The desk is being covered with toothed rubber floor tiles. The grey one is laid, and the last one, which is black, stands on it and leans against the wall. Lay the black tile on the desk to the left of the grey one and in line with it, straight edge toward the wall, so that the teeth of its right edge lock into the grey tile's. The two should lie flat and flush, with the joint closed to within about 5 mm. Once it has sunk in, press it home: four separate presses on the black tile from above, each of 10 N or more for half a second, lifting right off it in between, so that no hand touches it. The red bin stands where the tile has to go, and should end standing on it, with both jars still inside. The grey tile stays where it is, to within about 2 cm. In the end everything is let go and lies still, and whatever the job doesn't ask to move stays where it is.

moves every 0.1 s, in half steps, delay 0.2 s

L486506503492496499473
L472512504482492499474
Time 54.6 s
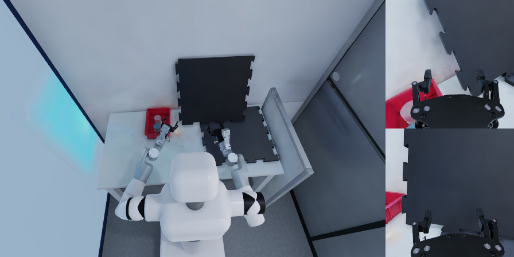C555 R546768443464492593593498536071e593777304 L477764447536493593591526467070e427775309

L451514507474486496482
L439516508468482496500
L429518510460478495500
L423516511458478495500
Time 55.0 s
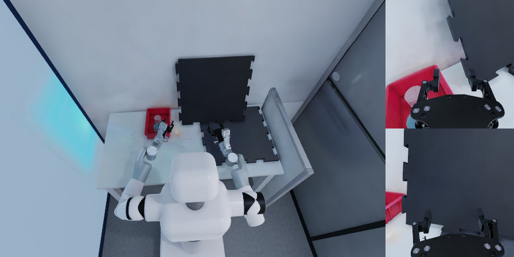C555 R546768443464492593593498536071e593777304 L472768448530505595593521469045e426775309

L421512513458478495500
L421514513458476495500
L421514515458476495500
L423518515458476495500
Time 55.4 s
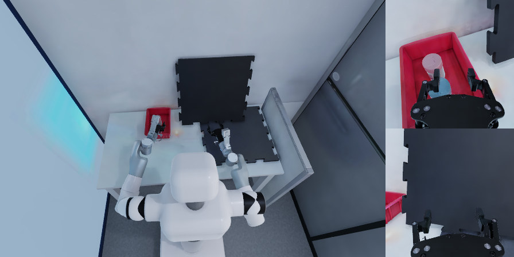C555 R546768443464492593593498536071e593777304 L457775449516536592597510479044e426774314

L421516517458476495500
L423518517456476493500
L433512516462480494500
L423522507460480501500e410390558
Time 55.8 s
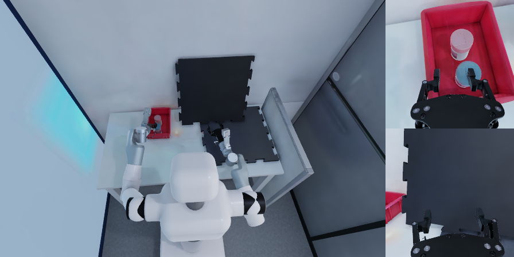C555 R546768443464492593593498536071e593777304 L440781451502565576600501496044e428768329

L428520505466482504500e437406550
L437510506476486504500e462428538
L466500506490492503500
L492498503
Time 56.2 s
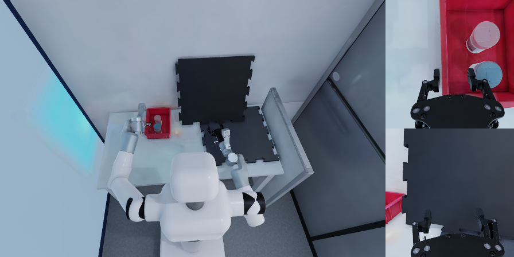C555 R546768443464492593593498536071e593777304 L430785452497580559600499506044e417754338

hold
hold
hold
hold
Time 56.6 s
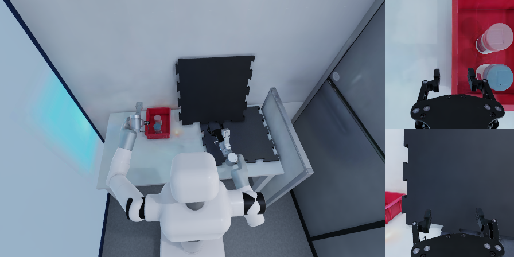C555 R546768443464492593593498536071e593777304 L427785453495582557600500509044e416750341

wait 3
L501516512
L500532524500502500500
L500552534e495470520
L495560544500502500500e502466528
L488556535
L490544529
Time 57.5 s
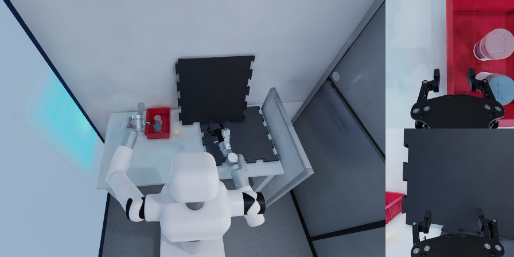C555 R546768443464492593593498536071e593777304 L429791458497582558600499507044e416748343

L497528520
L497516512
L498508506
Le498490504
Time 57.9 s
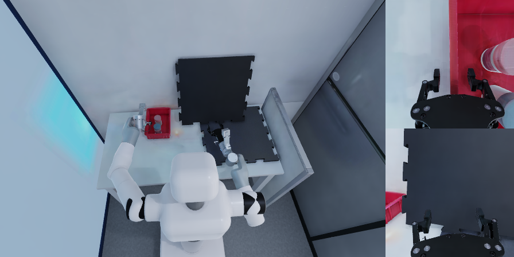C555 R546768443464492593593498536071e593777304 L427801464496582557600499507044e419744348

Le496490502
L492498501
L494498502
L496498500
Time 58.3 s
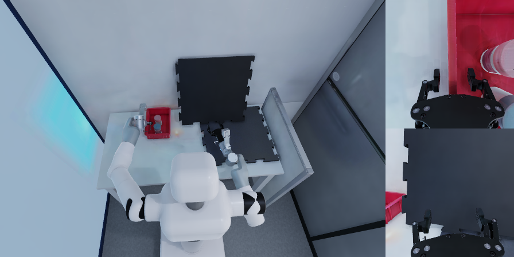C555 R546768443464492593593498536071e593777304 L428801464497582557600499507044e419743348

hold
hold
L500500500500500500460
L500500500500500500460
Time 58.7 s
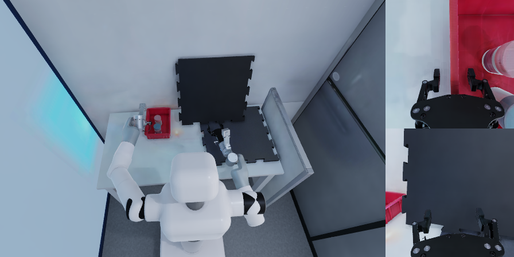C555 R546768443464492593593498536071e593777304 L427801464496582557600500507044e419743348

L500500500500500500468
L500500500500500500488
L500500500500500502488
L500502500500500502488
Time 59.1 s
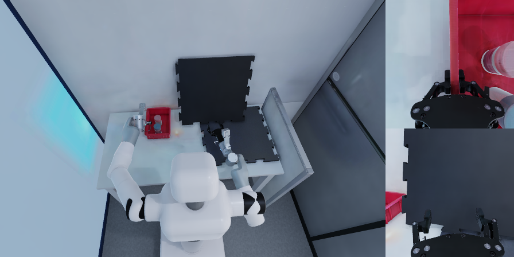C555 R546768443464492593593498536071e593777304 L427801465497582557600499507012e419743348

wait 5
L494490498
L490480497
L476464494
L466452494
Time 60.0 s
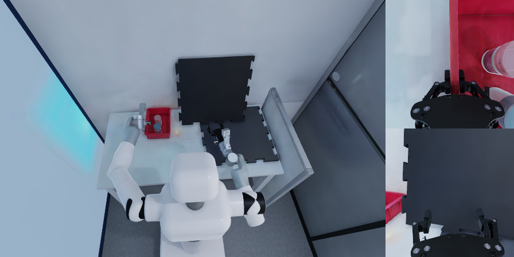C555 R546768443464492593593498536071e593777304 L427800464496582557600501507012e418743348

L441458480
L426468469
L405486454502496498490e435474448
L403492450e437470444
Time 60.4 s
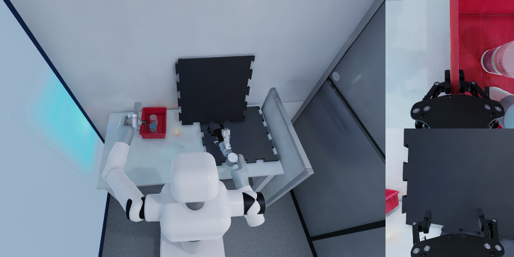C555 R546768443464492593593498536071e593777304 L418795460495582557600501507012e412740344

L399492447
L401492450
L399494449502496498490
L399494447
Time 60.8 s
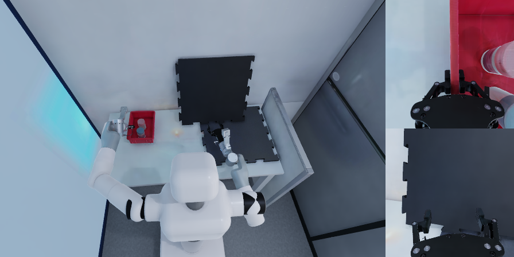C555 R546768443464492593593498536071e593777304 L398795450495582557600501508012e401735333

L415494456
L424494463
L450494475
L463492484
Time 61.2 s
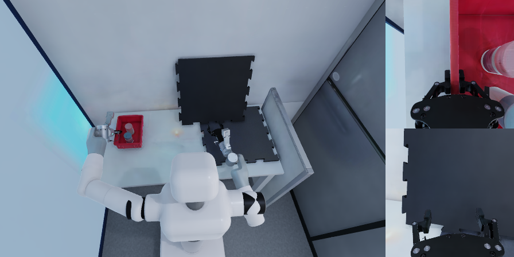C555 R546768443464492593593498536071e593777304 L379795440494582557600501510012e394731324

L484492495
L496490500
L502488504
L504490506
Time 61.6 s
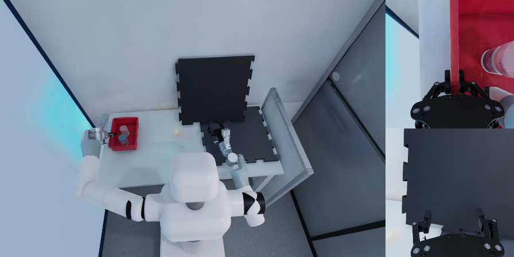C555 R546768443464492593593498536071e593777304 L372796436494582556599501510012e393730322

L504490506
L504490506
L504490504
L502492504
L500494502
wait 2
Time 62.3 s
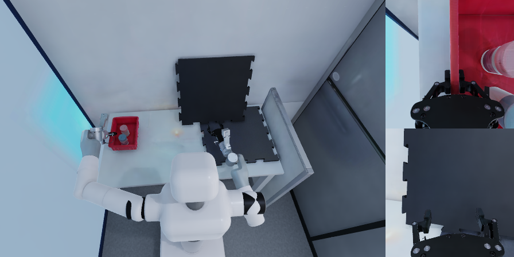C555 R546768443464492593593498536071e593777304 L373795436494582557600500510012e393729322

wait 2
L486502499
L474504498
L450508493
L440512492
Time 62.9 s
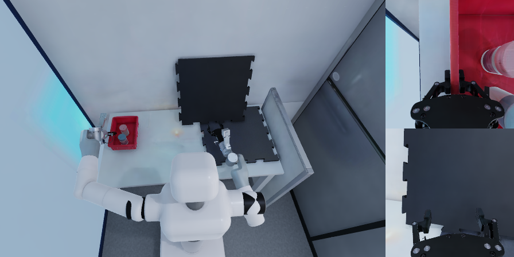C555 R546768443464492593593498536071e593777304 L371794436495582558600500510012e393729322

L436512492
L442514492
L460518495
L472524496
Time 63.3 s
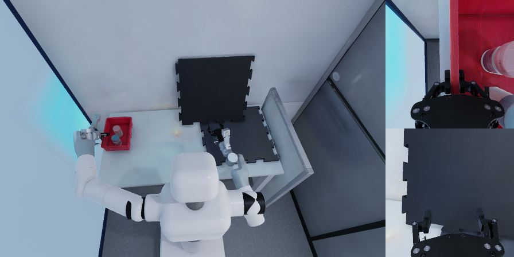C555 R546768443464492593593498536071e593777304 L360796435495582558600500509012e393728324

L490524497
L498522498
L502518498
L502516496
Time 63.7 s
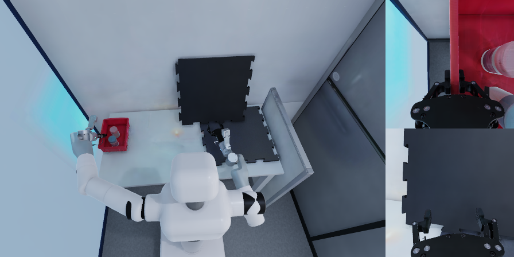C555 R546768443464492593593498536071e593777304 L355799435494581558599500510012e395729327

L502512498
L502510498
L502508498
L502508498
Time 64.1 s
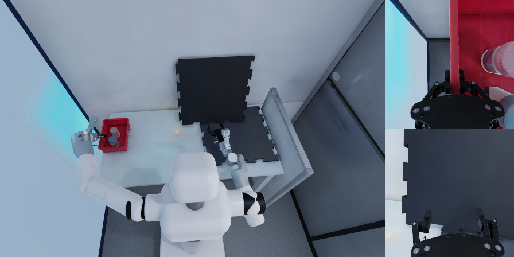C555 R546768443464492593593498536071e593777304 L355800435494581558599500510012e395729328

L502508498
L502506498
L500504496
L500504498
L500504498
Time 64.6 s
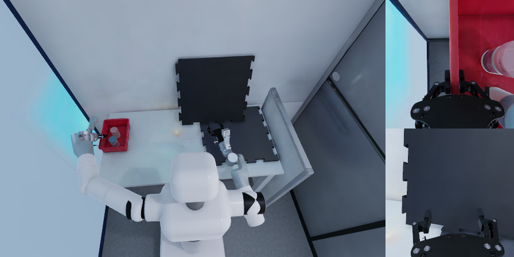C555 R546768443464492593593498536071e593777304 L355800435495581558600500510012e396729328

L498504498
L498502498
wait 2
L500502498498498500524
L500502498498498500524
L502498502500500500520
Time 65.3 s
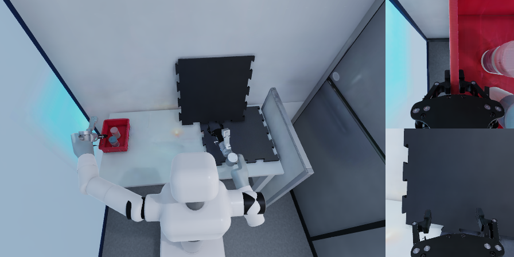C555 R546768443464492593593498536071e593777304 L355801435494582557599500510013e396729328

L502496502502500500506
L502496502
hold
L496498500
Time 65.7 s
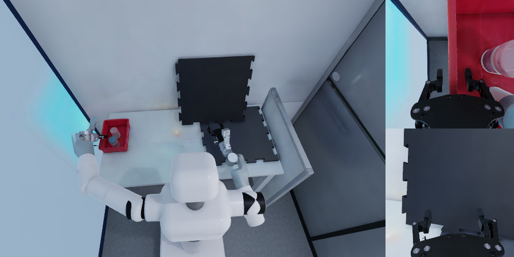C555 R546768443464492593593498536071e593777304 L355801435494582557599500510035e396729328

hold
hold
hold
hold
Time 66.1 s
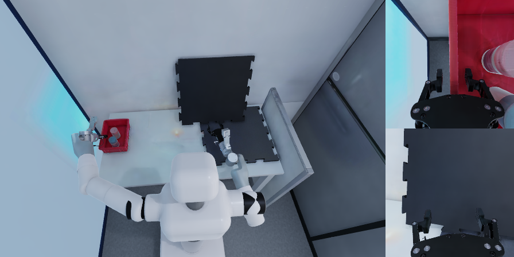C555 R546768443464492593593498536071e593777305 L355801435494582557599500510035e395729328

hold
R508500505500500494460 L502474494500502502485
R515498511501500488460 L505450488500504504485
R527496520501500482462 L509416483503506508490
R537494524502500476481 L515398479503508510500
R550492531500500466492 L556400496505514520500
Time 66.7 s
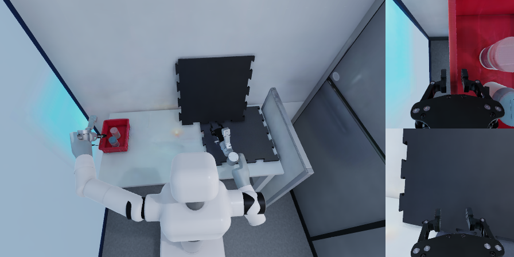C555 R548768444463494593593493536035e595776306 L355794433493582557600502509022e393727324

R560490536501502460500 L595412518506520530500
R564488536503502460500 L634438535506528532500
R560490534503500460500 L636456539506526534500
R560490534503500460500 L640468541506526534500
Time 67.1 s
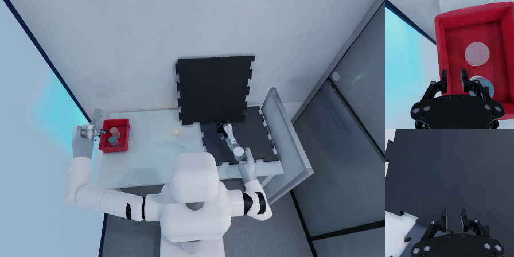C555 R556767449463502593589474536022e602773311 L364777432486579560599516502021e389722315

R556490534502500462500 L644472543506526532500
R556492532500500462500 L642474543506526532500
R556492532500500462500 L641474545506526534500
R558490534502500462500 L641474545506526534500
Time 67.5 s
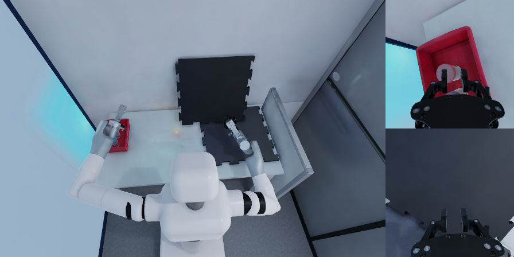C555 R568765456465511593578449536022e611766317 L390769440477571566590541488021e390724319

R556492534502500462500 L641472545506526534500
R556490536502502462500 L639470547506526534500
R556490538500502462500 L639470549506526534500
R557490542501500460500 L635470551506524534500
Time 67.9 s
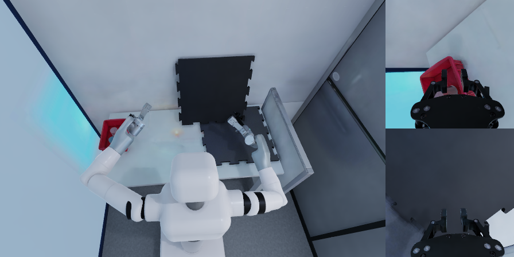C555 R580764463470520593559427535022e619758324 L420762450471560574571566475021e399727334

R559488544503500460500 L629470550506524536500
R559488546503500460500 L627466554506524538500
R559490548501500460500 L625466556506524538500
R561488550501500460500 L625464558507524541500
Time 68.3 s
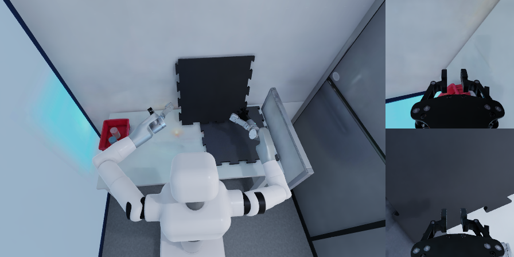C555 R590763470476526593539415534022e622752330 L444757459471551581551580468021e409721349

R561486550503500460500 L625466558508524539500
R551488543502502466500 L605472549506520532500
R542492537502502472500 L586474542506516528500e592446528
R524494528501500480500 L558482530505510522500e571456517
